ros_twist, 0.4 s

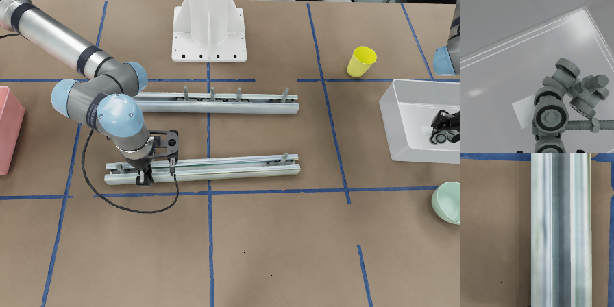R 538 -175 24, 0 0 -100, 100 3 0, 54. L 463 701 66, -12 12 -99, 50 87 4, 56. Camera 853 -6 814, -42 7 -91, 5 100 5

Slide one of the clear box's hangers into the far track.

right_twist: {linear: {x: 0.000, y: 0.000, z: 0.000}, angular: {x: 0.00, y: 0.00, z: 0.00}}
right_gripper: {position: 0.014}
left_twist: {linear: {x: -0.002, y: 0.002, z: -0.012}, angular: {x: 0.00, y: 0.00, z: 0.00}}
left_gripper: {position: 0.016}
